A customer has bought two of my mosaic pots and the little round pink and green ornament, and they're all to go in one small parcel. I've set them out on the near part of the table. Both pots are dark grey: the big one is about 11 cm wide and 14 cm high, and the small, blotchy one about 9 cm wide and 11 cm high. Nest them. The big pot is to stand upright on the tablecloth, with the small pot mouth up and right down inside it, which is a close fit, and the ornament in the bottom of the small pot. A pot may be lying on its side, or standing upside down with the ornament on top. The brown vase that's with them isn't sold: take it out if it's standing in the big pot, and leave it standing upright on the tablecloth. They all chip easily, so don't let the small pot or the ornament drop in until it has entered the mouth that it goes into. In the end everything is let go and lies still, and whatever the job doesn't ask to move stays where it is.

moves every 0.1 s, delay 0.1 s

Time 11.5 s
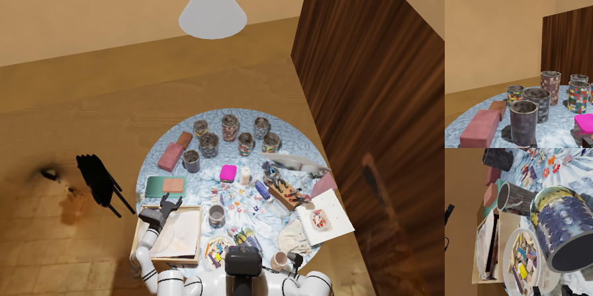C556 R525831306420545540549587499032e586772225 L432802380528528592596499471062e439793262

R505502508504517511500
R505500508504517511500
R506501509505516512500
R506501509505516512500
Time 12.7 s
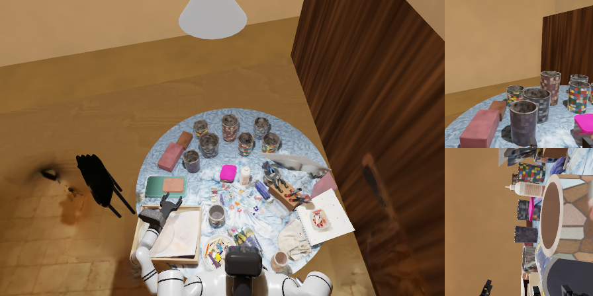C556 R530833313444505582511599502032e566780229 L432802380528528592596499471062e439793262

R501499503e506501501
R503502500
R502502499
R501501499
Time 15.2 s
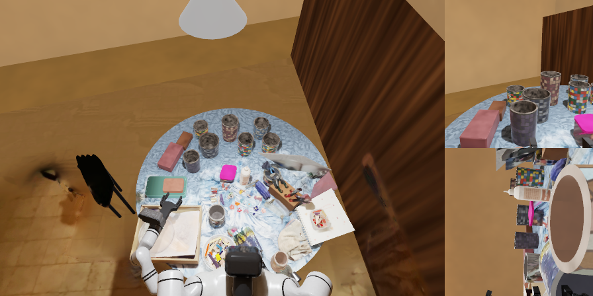C556 R527832320446506584510600499032e570779228 L432802380528528592596499471062e439793262

R495499505e510501503
R497501506
R497500505
R496499506
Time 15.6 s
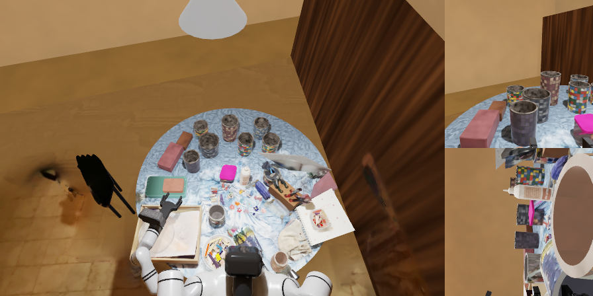C556 R526832322445506584510600499032e572779229 L432802380528528592596499471062e439793262

R495498507
R496498506
R497499503e507501503
R498499501e507501502
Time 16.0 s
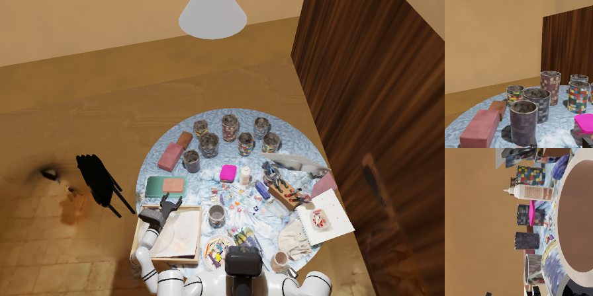C556 R525832324446506584510600499032e572780230 L432802380528528592596499471062e439793262

hold
hold
hold
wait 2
R499500501500500500468
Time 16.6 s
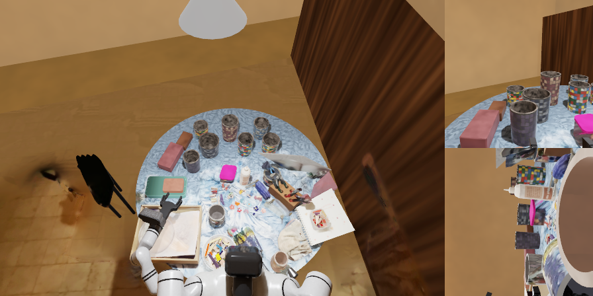C556 R524832324445506584509600499032e574780230 L432802380528528592596499471062e439793262

R500500501500500500468
R500499500500500500481
R499497500501500500491
R499497501501500500491
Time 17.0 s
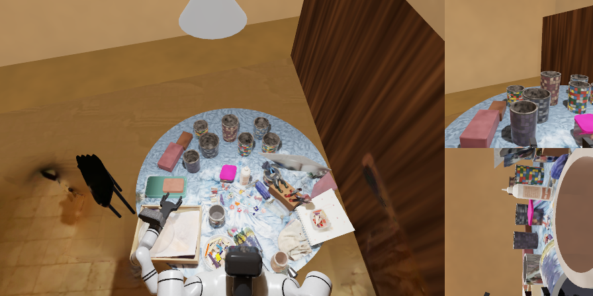C556 R524833324445507584510599498010e574780230 L432802380528528592596499471062e439793262

R499497501501500500491
R501488501
R502479501
R503477500
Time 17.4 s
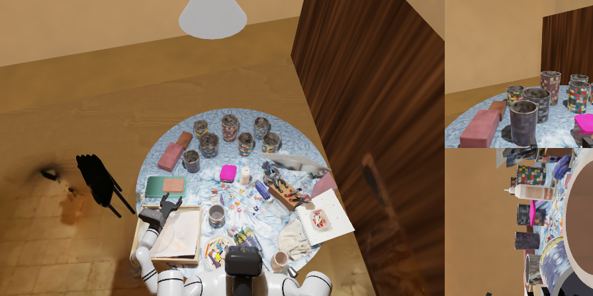C556 R525830325446506584510599499010e574779229 L432802380528528592596499471062e439793262

R503481499
R502489499
R501497498
R501502498
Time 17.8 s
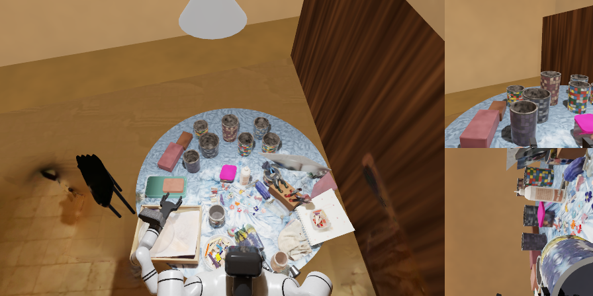C556 R525823325446506584510599500010e576775225 L432802380528528592596499471062e439793262

R500500499
hold
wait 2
R502495500496499502491
R505492500491498503491
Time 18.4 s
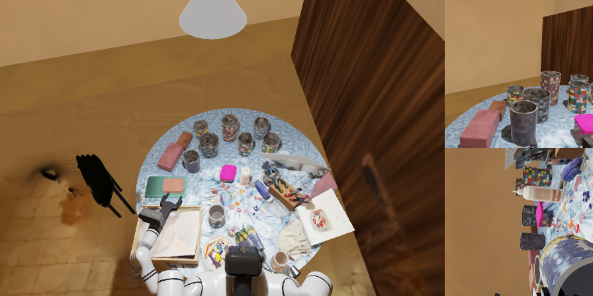C556 R526823324445507583509600498010e577774224 L432802380528528592596499471062e439793262

R508492501486497502491
R511493501483496502491
R511492504483494501491
R510493507483492501491
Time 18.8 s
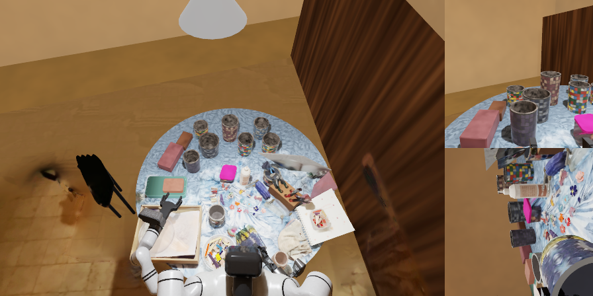C556 R529818326441520578504597478010e590766224 L432802380528528592596499471062e439793262

R510494511484491499491
R510496513485490497491
R509497516485489495491
R509498518486489493491
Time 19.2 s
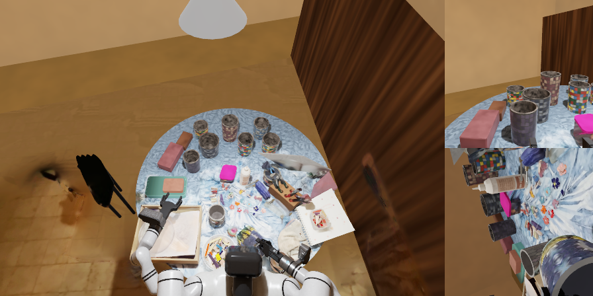C556 R532815330432537563506589455010e615756241 L432802380528528592596499471062e439793262

R508499521488490491491
R508501522488490489491
R506501523489491487491
R506501525490492486491
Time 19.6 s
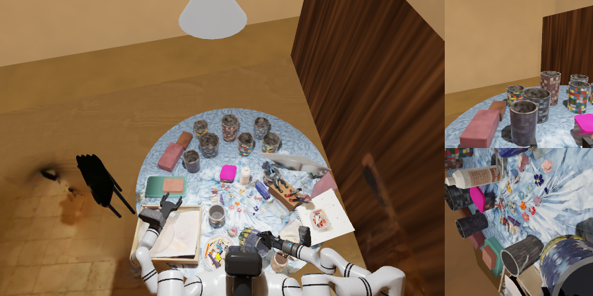C556 R533816335429555543521575437010e628738275 L432802380528528592596499471062e439793262

R504502525491494485491
R501501525492495485491
R498501523494496488491
R498497520499497491491
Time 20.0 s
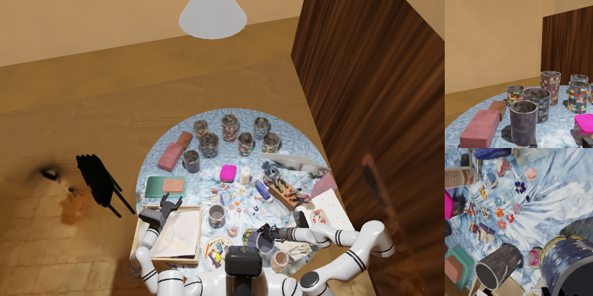C556 R534818341438574525538557427009e618717304 L432802380528528592596499471062e439793262

R497501513497496488491
R497506512493496484491
R498509520492498479491e460488533
R498510524492500476491e453490536
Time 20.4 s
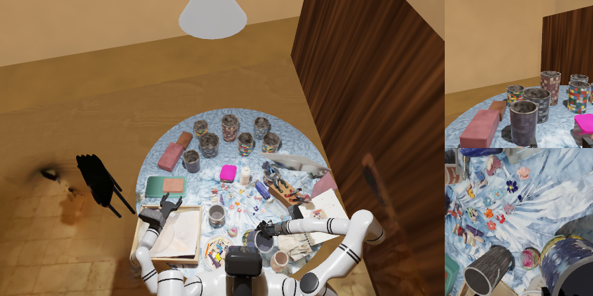C556 R532819341445582514544543422009e609712312 L432802380528528592596499471062e439793262

R495508525492500476491e450496536
R488505520494500482491e453503530
R484504508492502487491
R486507502491503487491
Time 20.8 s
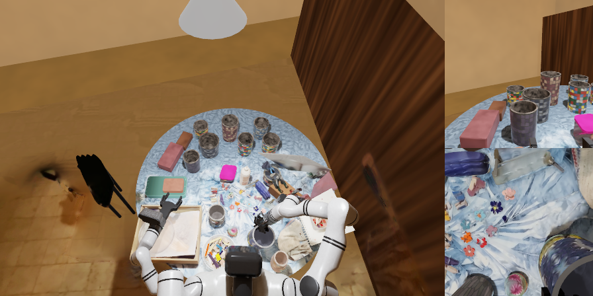C556 R533824346473596502551516416009e592711324 L432802380528528592596499471062e439793262

R484506504491504488491
R486508503495502494491e479523512
R491509502e499524506
R497510504
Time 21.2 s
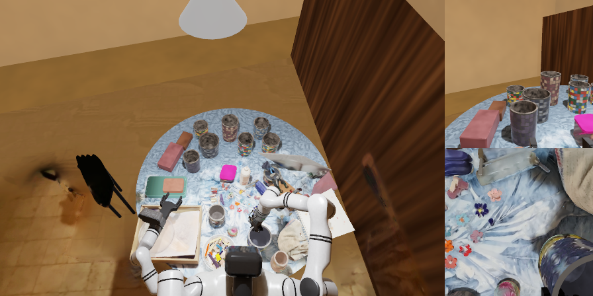C556 R529827346487599491550499413009e579717331 L432802380528528592596499471062e439793262

R498508506
R494506507501501501491
R495506507e503518502
R495505506e506520501
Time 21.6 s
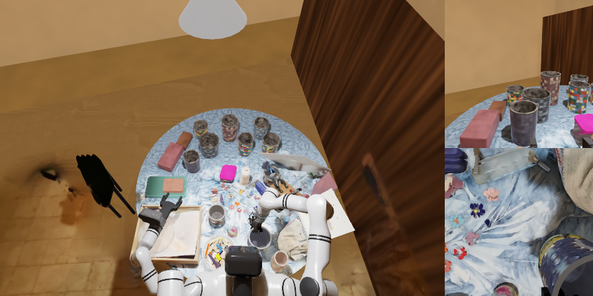C556 R529831346488599491550498413009e580721331 L432802380528528592596499471062e439793262

R496506504
R497503505501502501519
R495500506501502501519
R495500507502501502515
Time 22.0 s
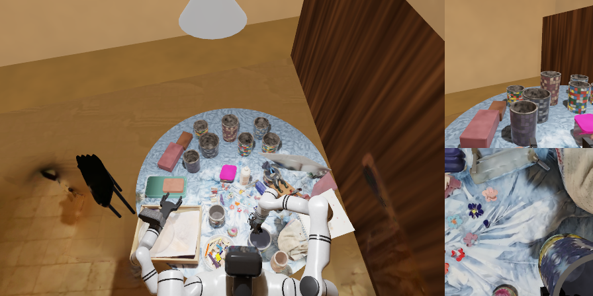C556 R529832345488599490550497413018e581726332 L432802380528528592596499471062e439793262

R495500506
R496500507
R497499507
R498499505
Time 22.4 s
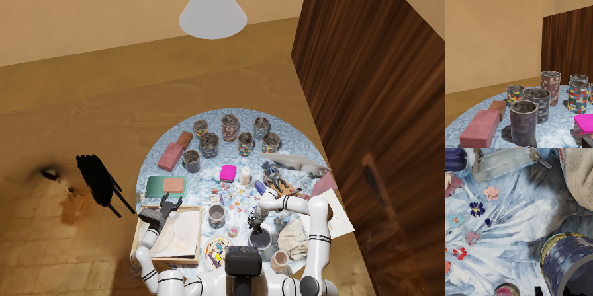C556 R529832346487599491549499413026e581726332 L432802380528528592596499471062e439793262

R498500503
R498500502
R498500502
hold
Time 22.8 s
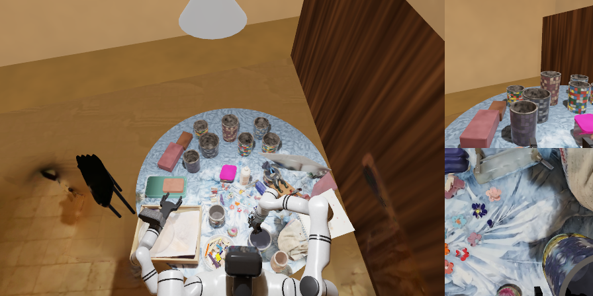C556 R529832347487599492549499413027e581725332 L432802380528528592596499471062e439793262

hold
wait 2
R501487498500500500506
R502474496500500500506
R490469500499502501500
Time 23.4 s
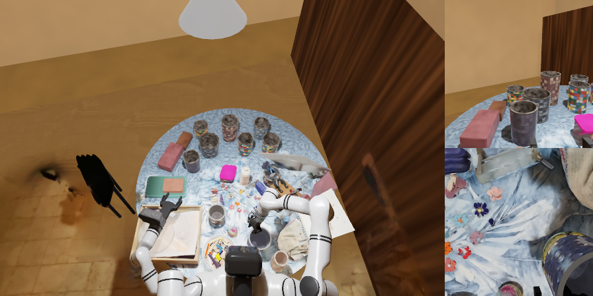C556 R528829346486599492549500413030e582724331 L432802380528528592596499471062e439793262

R478472505499504502500e492495501
R468484507500504504500e486504504
R468497506499503503500
R467500507499504503500
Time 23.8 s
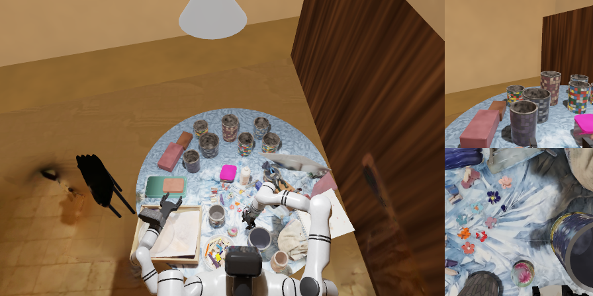C556 R518820350481598493543502410032e579722332 L432802380528528592596499471062e439793262

R479499502499502502500
R479501502499502502500
R472503506499504503500
R464503505499504505500
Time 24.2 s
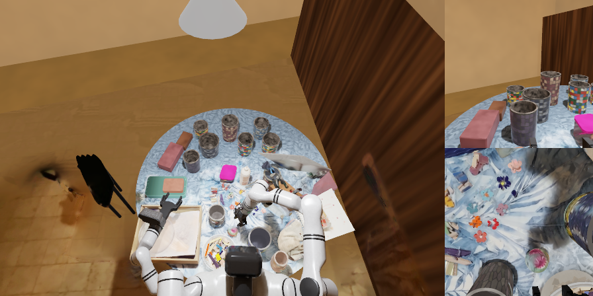C556 R508820354476597494538504407032e572725333 L432802380528528592596499471062e439793262

R479502501499502503500
R480505501499502502500
R476508505499503502500
R474509502499502503500
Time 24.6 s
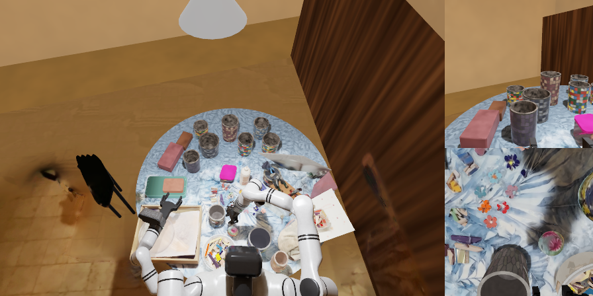C556 R497822357471596496532506406032e565728334 L432802380528528592596499471062e439793262

R479507500499502502500
R488504499
R490505499499500501500
R492507500
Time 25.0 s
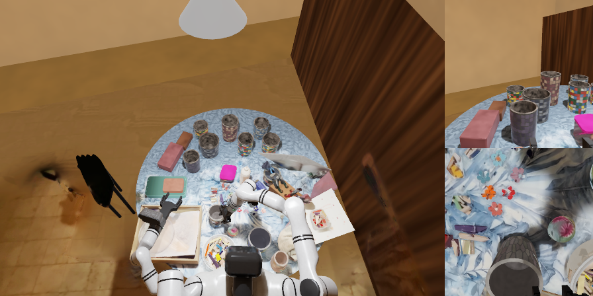C556 R490824359468595496529506405032e559732333 L432802380528528592596499471062e439793262

R492507498499501501500
R493506497
R494505498
R495505499
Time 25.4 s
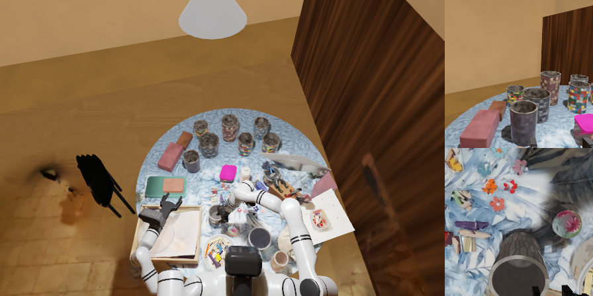C556 R487827360466594497528506404032e556734333 L432802380528528592596499471062e439793262

R494504498499500501500
R495505497
R497503497
R500502497
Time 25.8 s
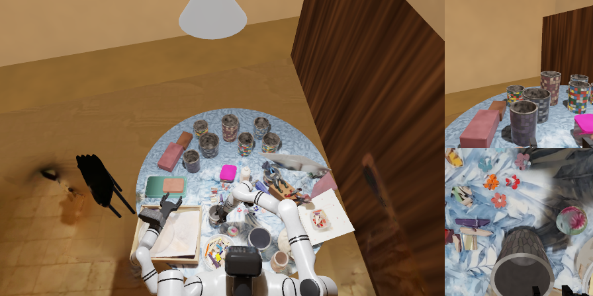C556 R485828360465594497527507404032e554736332 L432802380528528592596499471062e439793262

R500500497
R500500497
R500500497
R500500497
R501500497
R501500498
hold
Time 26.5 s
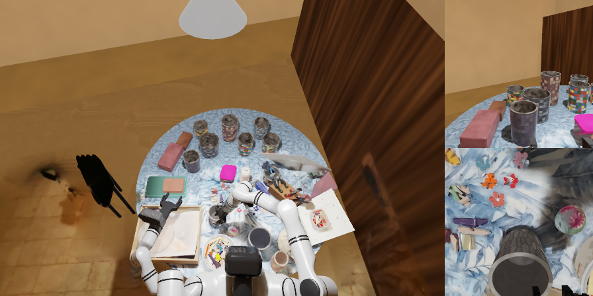C556 R484829359465594496527506404032e554736332 L432802380528528592596499471062e439793262

hold
hold
R501503502
R502506503
R501506501
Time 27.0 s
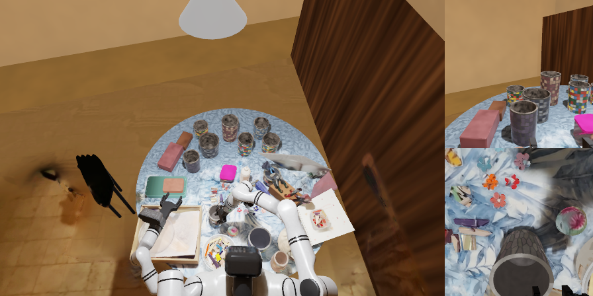C556 R485829360466594496528506404032e554736332 L432802380528528592596499471062e439793262

R501506499
R500507499
R500506500
R500506500
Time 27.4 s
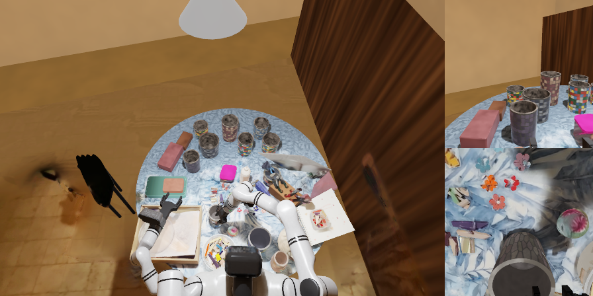C556 R485831360466594496528506404032e554738332 L432802380528528592596499471062e439793262

R500507501
R500509500
R500509500
R501507500
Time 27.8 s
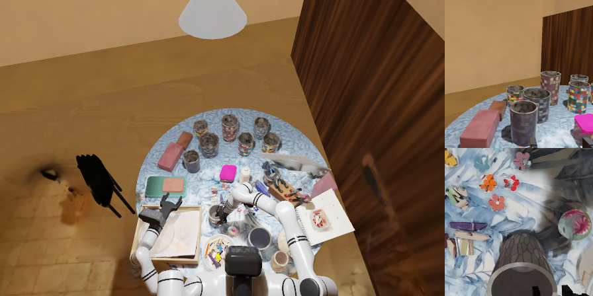C556 R485834360465594496528506404032e553739332 L432802380528528592596499471062e439793262

R501507500
R500508500
R500507500
R500507500
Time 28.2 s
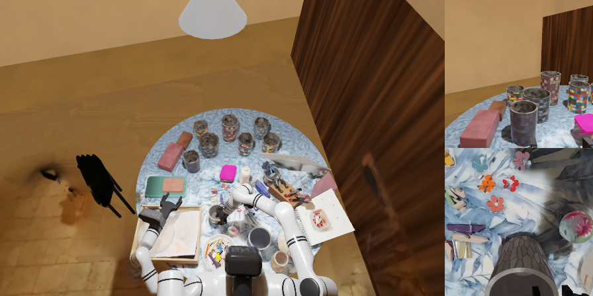C556 R485836360465594496528506404032e552741331 L432802380528528592596499471062e439793262

R500508501
R500507500
R500504499
hold
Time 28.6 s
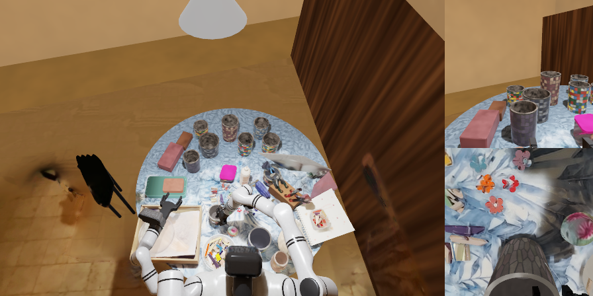C556 R485838360466594496527506404032e552743331 L432802380528528592596499471062e439793262

hold
hold
R500501500500500500467
R500501500500500500467
R500500500500500500480
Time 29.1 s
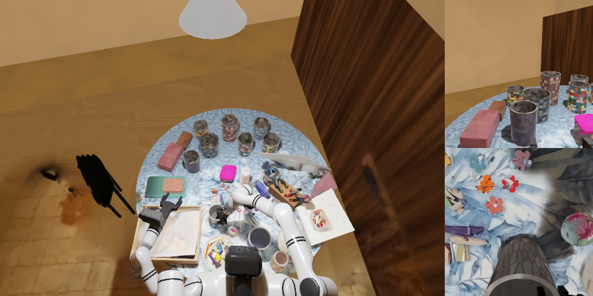C556 R485838360466594496528506404014e552743331 L432802380528528592596499471062e439793262

R500499501500500500493
R500500501500500500493
R500500501500500500493
R501484499
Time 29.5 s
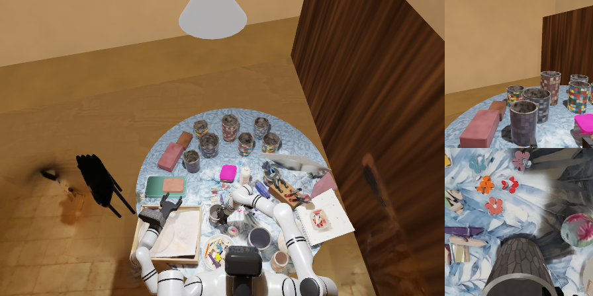C556 R485839360466594496527506404008e552742331 L432802380528528592596499471062e439793262

R503469498
R514456495501498501493
R525453490501497501493
R534455487501497500493
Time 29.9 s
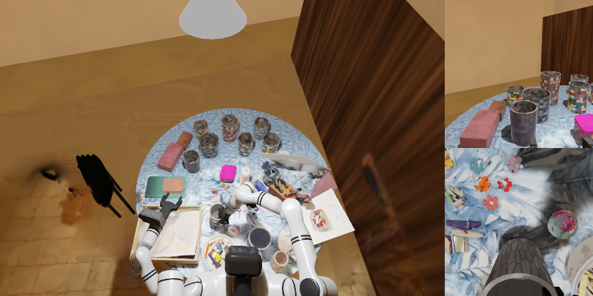C556 R489827356466594494530505405008e560734333 L432802380528528592596499471062e439793262

R536456487502497500493
R535457484501496500493
R536458484501496501493
R533468485501497501493e538483488
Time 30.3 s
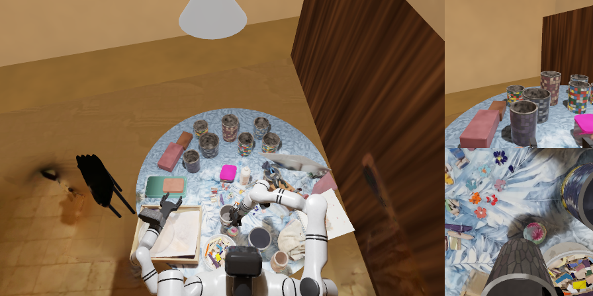C556 R503810347467594492537505407008e577721332 L432802380528528592596499471062e439793262

R530477487500498500493e533490488
R528482487500498500493
R518488491
R519492490500498501493
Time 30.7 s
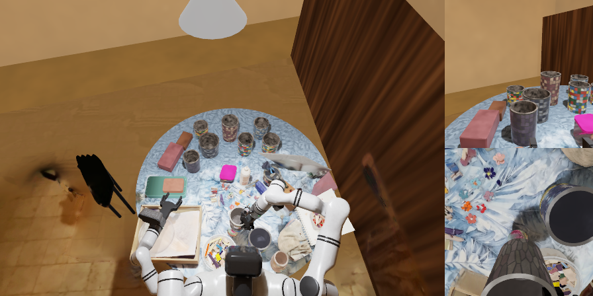C556 R515801341467594491540505409008e590715327 L432802380528528592596499471062e439793262

R524493486501496501493
R530493483500497500493
R520495490
R519498490500499500493
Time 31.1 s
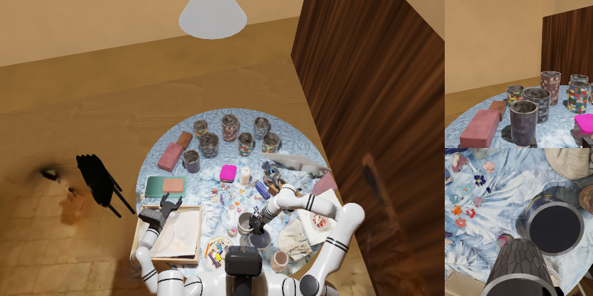C556 R525799335468594489545505411008e599713321 L432802380528528592596499471062e439793262

R521499487500497501493
R523500487500498501493
R519500490500499500493
R512499494
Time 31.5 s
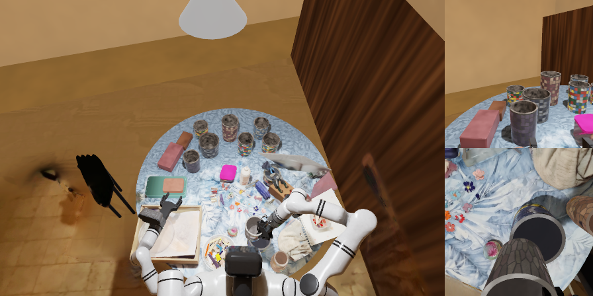C556 R533799329468594488548505413008e606712316 L432802380528528592596499471062e439793262

R509499495500499501493
R508499494
R507499495500499501493
R505499497
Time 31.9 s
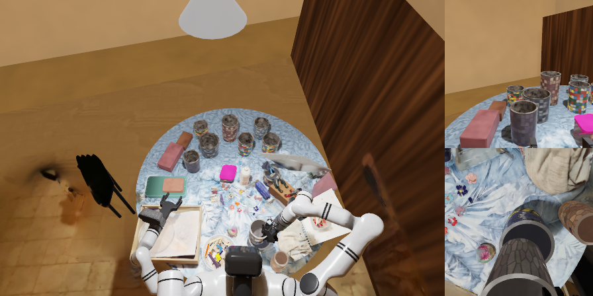C556 R538800327468594487550505413008e610711312 L432802380528528592596499471062e439793262

R505499497
R505499497500499500493
R504499497
R504499497
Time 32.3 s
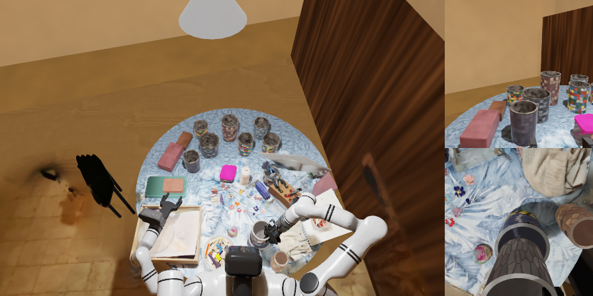C556 R540800325468594487551505414008e611711310 L432802380528528592596499471062e439793262

R502499498
R499498501
R498498501
R498498501
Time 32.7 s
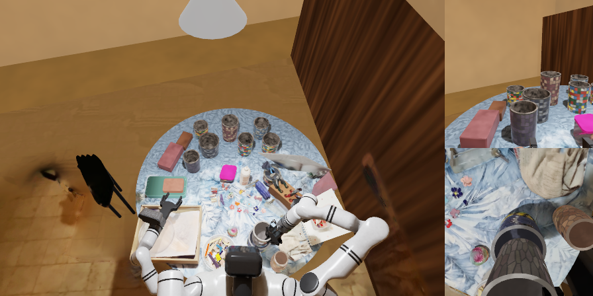C556 R542800324469594487551505414008e612711309 L432802380528528592596499471062e439793262

R498498501
R498498501
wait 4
R499510503
R499520506
R500522503
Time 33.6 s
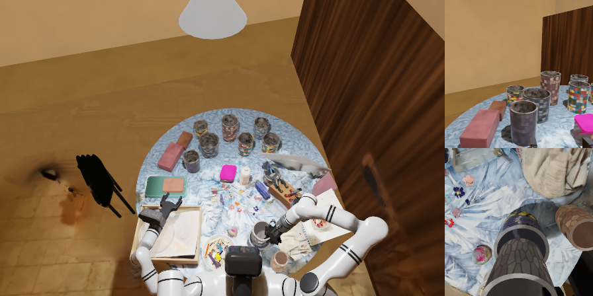C556 R541802326468594488551506414008e612712310 L432802380528528592596499471062e439793262

R500518499
R500522498
R500526498
R499519498
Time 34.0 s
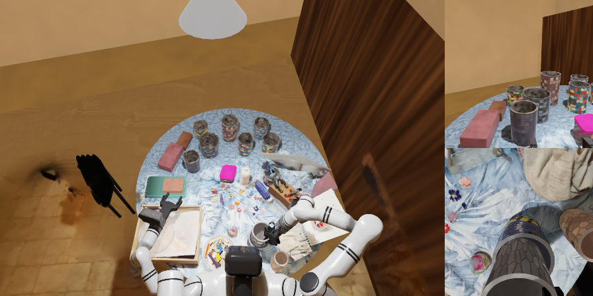C556 R541811326468594488551506414008e612717312 L432802380528528592596499471062e439793262

R499515498
R500515499
R500515499
R499512499
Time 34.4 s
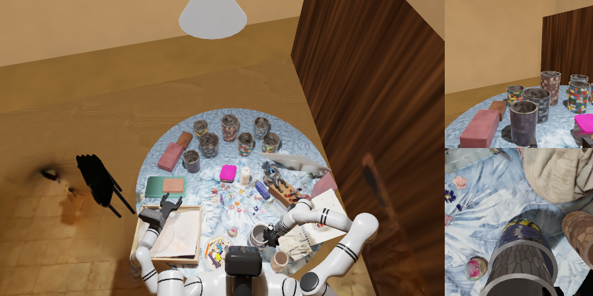C556 R541817326468594487551506414008e612721313 L432802380528528592596499471062e439793262

R499510499
R500509499
R500506499
R500506499
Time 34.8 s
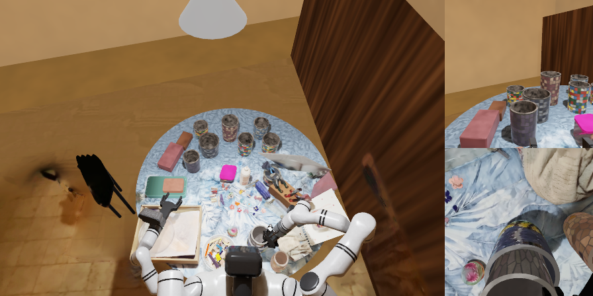C556 R541820326468594487551506414008e611723314 L432802380528528592596499471062e439793262

R500507499
R500508500
R499505500500500500517
R499502499500500500517
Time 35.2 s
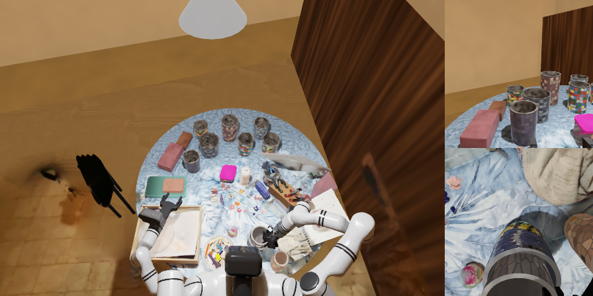C556 R541823326468594487551505414009e611724314 L432802380528528592596499471062e439793262

R500501499500499500513
R501501498
R501502498
R502502497
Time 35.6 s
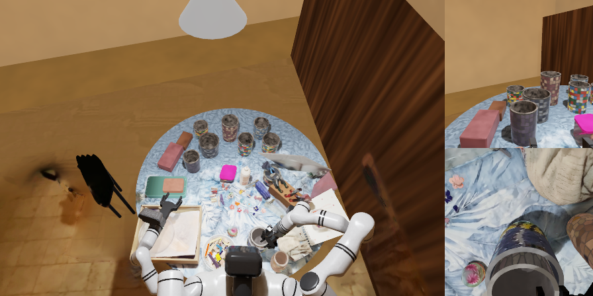C556 R540823327468594488551506414022e611725314 L432802380528528592596499471062e439793262

R502501498
R502501499
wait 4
R501499498
R501497497
R500497499500501500477
